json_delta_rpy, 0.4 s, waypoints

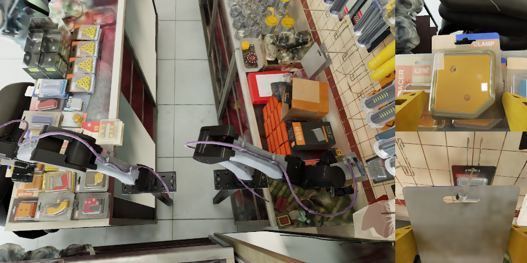R -17 -489 215, 20 -93 -30, -98 -20 -1, 91. L 84 646 46, 2 53 -85, 100 -4 0, 88. Camera -156 24 994, 35 -4 -94, -5 -100 3

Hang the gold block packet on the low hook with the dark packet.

{"right": {"grip": 0.86}, "left": {"position": {"x": 1.3, "y": 2.7, "z": 3.7}, "rotation": {"roll": 0.5, "pitch": -0.1, "yaw": 0.0}, "grip": 0.94}}
